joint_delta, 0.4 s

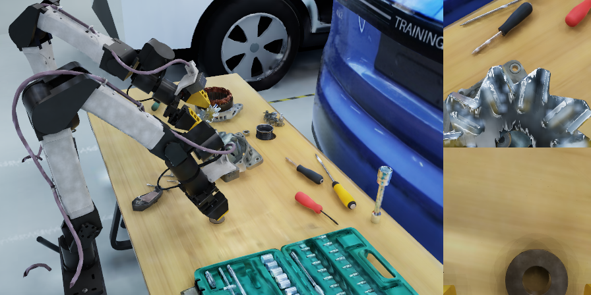R joints 9 85 39 -17 -1 -3, 319 -172 43, 46 10 -88, 22 -98 0, 61. L joints -38 80 54 -8 -13 4, 354 6 198, 78 -31 -55, -47 -86 -18, 77. Camera 27 -1041 759, 29 80 -52, 94 -34 0

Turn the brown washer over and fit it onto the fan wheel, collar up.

R500500503497502504499 L515537486521488504488
